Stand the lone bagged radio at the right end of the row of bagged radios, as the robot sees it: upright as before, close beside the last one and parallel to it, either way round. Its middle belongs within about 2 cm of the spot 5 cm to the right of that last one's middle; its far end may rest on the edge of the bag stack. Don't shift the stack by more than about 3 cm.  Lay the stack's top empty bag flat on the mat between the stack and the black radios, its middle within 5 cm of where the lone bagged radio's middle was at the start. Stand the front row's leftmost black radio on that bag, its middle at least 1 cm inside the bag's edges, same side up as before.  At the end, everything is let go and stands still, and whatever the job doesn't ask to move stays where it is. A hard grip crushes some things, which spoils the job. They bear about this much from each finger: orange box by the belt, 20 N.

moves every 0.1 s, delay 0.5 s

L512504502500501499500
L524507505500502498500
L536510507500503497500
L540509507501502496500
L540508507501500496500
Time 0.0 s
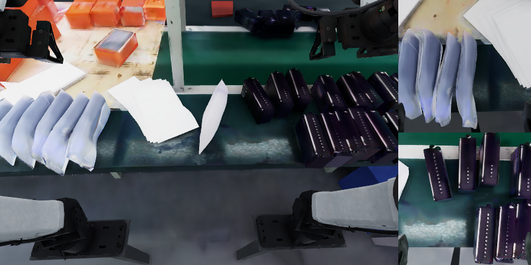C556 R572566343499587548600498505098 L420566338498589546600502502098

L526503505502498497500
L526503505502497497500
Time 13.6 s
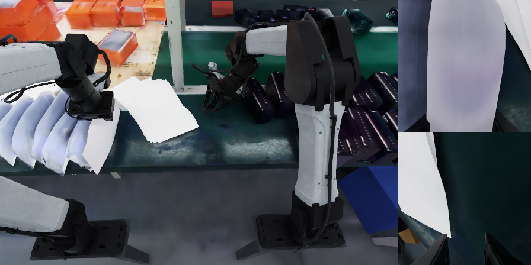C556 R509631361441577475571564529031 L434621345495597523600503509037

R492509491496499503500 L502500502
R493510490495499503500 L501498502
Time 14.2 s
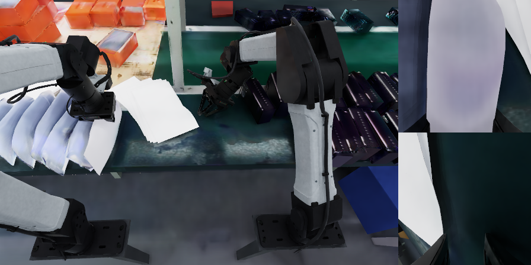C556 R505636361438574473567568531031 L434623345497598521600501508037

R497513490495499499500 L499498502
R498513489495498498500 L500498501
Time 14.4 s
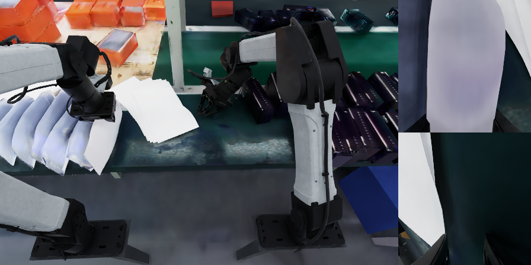C556 R505636361437573473566569531031 L434623345498598521600501508037

R498513489495498498500
R499513490495498497500
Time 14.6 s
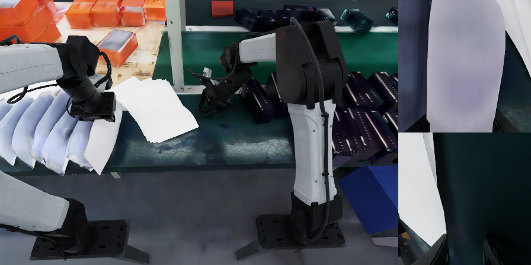C556 R504636361436572474565570531031 L435623345498598521600501508037

R500512490495499497500
R501512491496499497500
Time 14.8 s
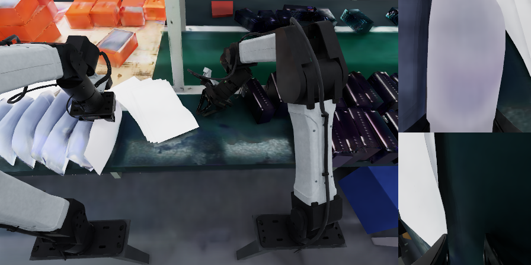C556 R504636361435571474564570531031 L434623345498598521600501508037

R502512491496499496500
R502512492496499496500
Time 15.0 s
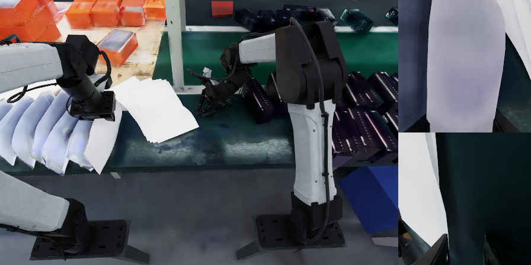C556 R504636361434571474564570531031 L434623345498598522600501508037

R503512492496499496500
R503511492496499496500
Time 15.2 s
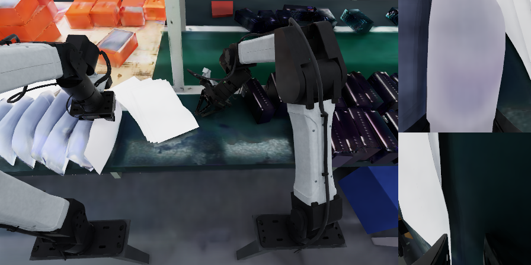C556 R503636361434570473563571531031 L434623345498598522600501508037

R498505493496498496500 L500499500500500500515
R493499494496497496500 L500499500500500500515
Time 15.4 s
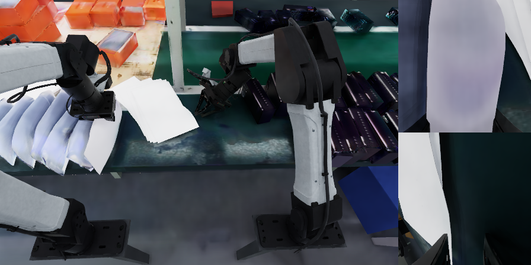C556 R503636361434570473563572530031 L434623345498598522600501508037

R488499490496497496500 L500500500500500500513
R486499488497498497500 L500501498
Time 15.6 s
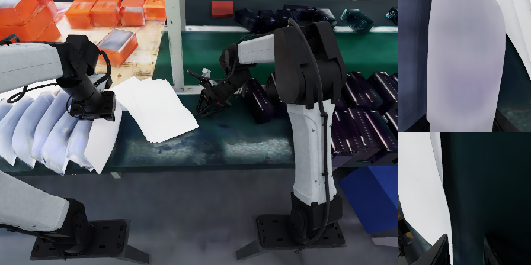C556 R503636361433570473563572530031 L434623345498598522600501508037

R487499486498500497500 L500493495501500501500
R487499486 L500483494
R491499490 L501469491504500501500
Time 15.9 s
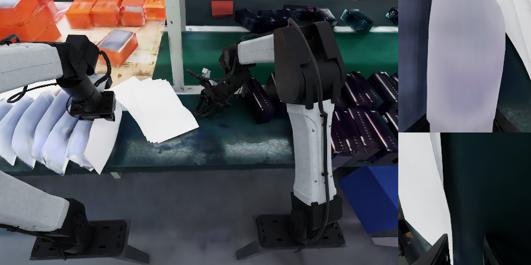C556 R502636361434570472563572530030 L434622346498598522600501508043

R496499495 L501459489505500501500
R501499499 L500463487504500501500
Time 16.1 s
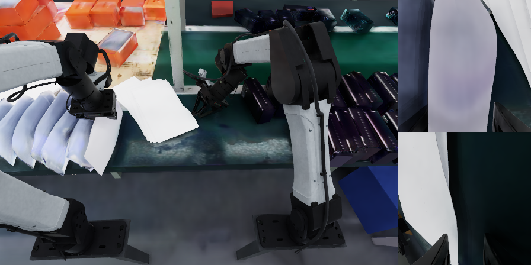C556 R500636360436571470563571531030 L434622346498597523600501508050

R503499500501501497470 L500465482503500501500
R503499499501500497470 L501467477502500501500
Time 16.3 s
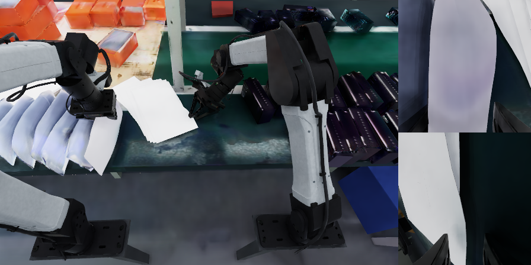C556 R497636357435570469563572530030 L434621346498597523600500508050

R502496500501500499488 L502469476502500501500
R501493502501500500489 L502466475503500502500
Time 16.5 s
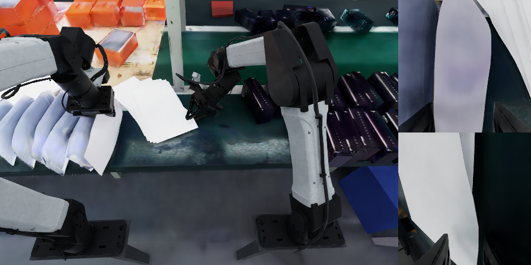C556 R495636356435569468562572529030 L434616346498596526600500508050

R501493502501500500489 L502466473503499502500
R501494501501500500489 L501470473502499502500
